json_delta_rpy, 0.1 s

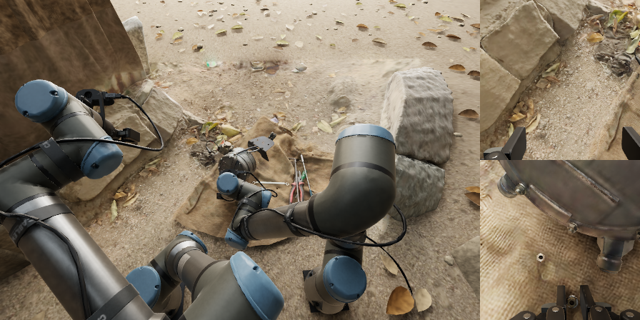R 393 27 22, 34 -6 -94, -2 -100 6, 17. L 373 364 446, 50 2 -87, 2 -100 -1, 88. Camera -121 22 964, 62 -3 -79, -5 -100 0

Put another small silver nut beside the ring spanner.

{"right": {"grip": 0.17}}
